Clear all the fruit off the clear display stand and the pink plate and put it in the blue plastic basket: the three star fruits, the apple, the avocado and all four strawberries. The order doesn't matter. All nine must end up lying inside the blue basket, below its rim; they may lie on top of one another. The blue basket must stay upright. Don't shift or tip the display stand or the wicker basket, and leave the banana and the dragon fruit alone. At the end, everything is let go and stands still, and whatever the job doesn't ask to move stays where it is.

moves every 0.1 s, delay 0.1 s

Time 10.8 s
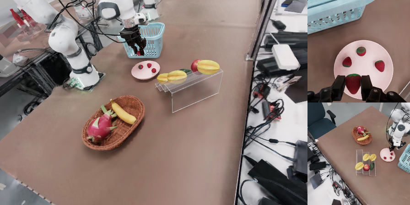C547 R457637492505599509589500454028e352507475

R505475533504495498490
R505476533504495499490
R505476534505495499490
R506477533504495499490
R506479533504495499490
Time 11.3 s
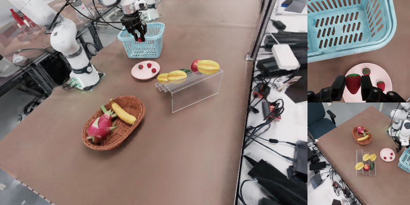C547 R460625509507598517593500462028e348508474

R506480533504495499490
R506481532504495499490
R506483532503495499490
R504490521502498500490
R505492521502498500490
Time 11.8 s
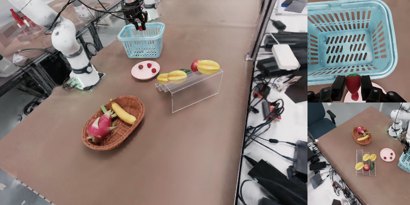C547 R462615525507597523595500470028e349508474

R506490525503497499490
R505491522502497499490
R505494521502498500490
R506496523502498500490
R506495522
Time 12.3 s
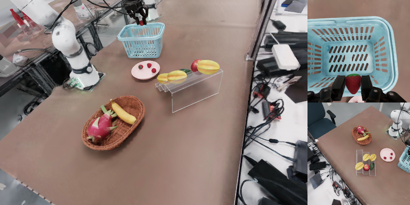C547 R464611536507596527597500475028e353507475

R504502519501499500490
R504506515501498500490
R505506521
R504503513
R503505506501500499490
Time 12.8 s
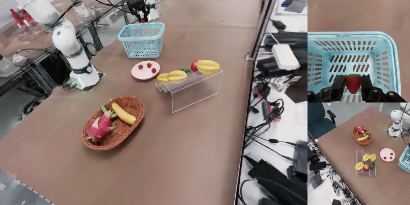C547 R466613545506596529597501477028e358507477

R502508504
R502511505
R502509505
R502506505
R501506505
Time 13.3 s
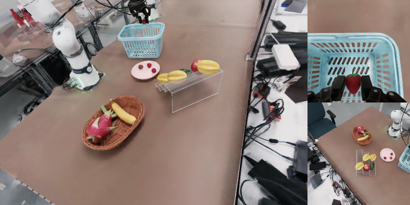C547 R466617546507595529597500477028e361507478

R502507504
R502507503
R502504502
R501501502
hold
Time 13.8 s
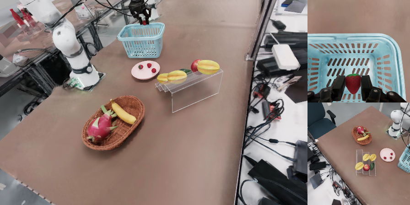C547 R466619547507595529597500477028e363507480

hold
R501512505
R502524508
R503533510
R504532510
R503529510
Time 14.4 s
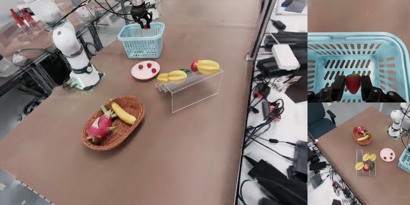C547 R467630551507595529597500477027e370508483

R503530510
R503531510
R503530510
R503529511
R504530510
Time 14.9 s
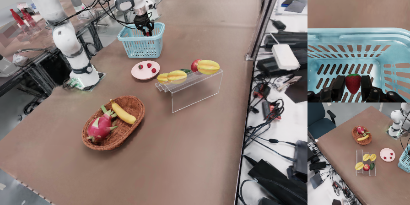C547 R468646556507595529597500477027e382511488

R504530510
R504530510
R503517507
R502515506
R502515506
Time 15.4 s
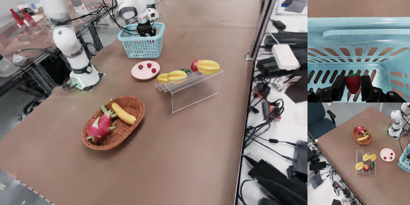C547 R469658560507595529597500477027e392516494

R502520507
R503513504
R502507503
R501506504
R501510504
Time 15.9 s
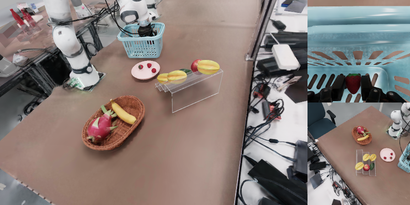C547 R469664562507595529597500477027e397518496

R502509503
R501507502
R501506503
R501507503
R502506503
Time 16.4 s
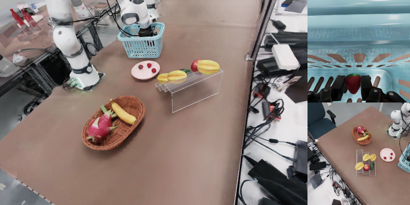C547 R470668563507595529597500477027e400520497

R501503501
hold
hold
hold
R500500500501499500521
R500499500501499500521
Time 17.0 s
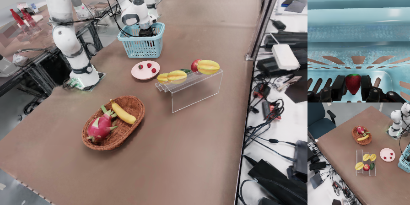C547 R470669563507595530597500478027e401521498

R500500500500500500521
R500500501500500500516
R499500501500500500509
hold
hold
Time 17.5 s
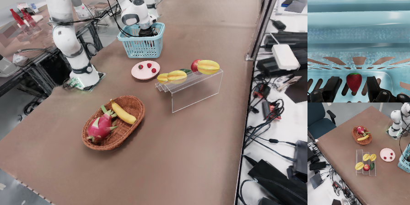C547 R470669563507595530597500477047e401521498

hold
hold
hold
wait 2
R499484494
R498467489500501500500
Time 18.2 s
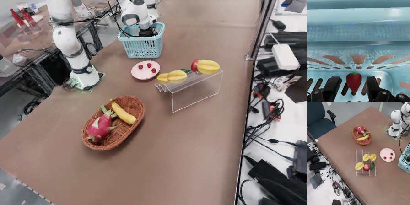C547 R470668563507595530597500478047e397519496

R495450481499503501500
R493446478499503501500
R493450474498504501500
R494451472499505501500
R494455468498505500500
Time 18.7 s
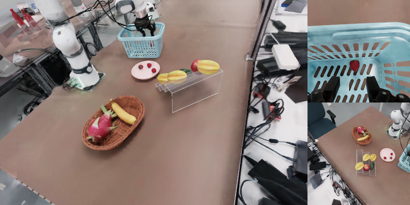C547 R468642552508595529596501471047e378510486

R493458466499504500500
R493468464498504501500
R494473465499504501500
R495482466499504500500
R494486466499504500500
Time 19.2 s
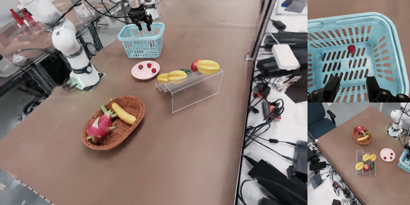C547 R466625535510596528593500464047e360507478

R496494479
R497496479499502501500
R497498474499502501500
R496500463499503500500
R495502464499503500500
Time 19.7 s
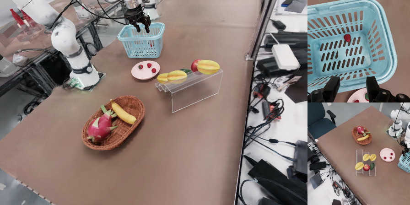C547 R465623520511596526591500459047e353507475

R494508468499503500500
R497510467499503500500
R498512468500503500500
R498515469499503500500
R499519473499503500500
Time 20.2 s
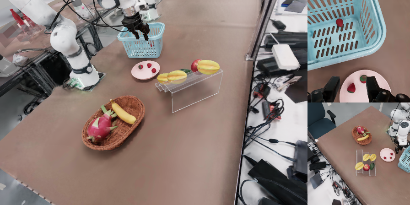C547 R463628504512596525589501454047e350508473

R499523475499503500500
R501527480500503500500
R502529483500503500500
R503532489500502500500
R504533493499502500500
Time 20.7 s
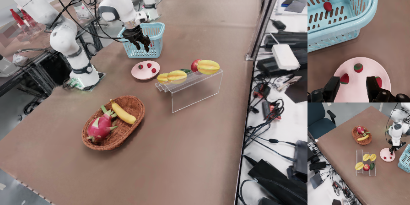C547 R463642494513596523586500449047e358507474

R505530498500502500500
R504525501
R504519502500502500500
R503510501
R503508503
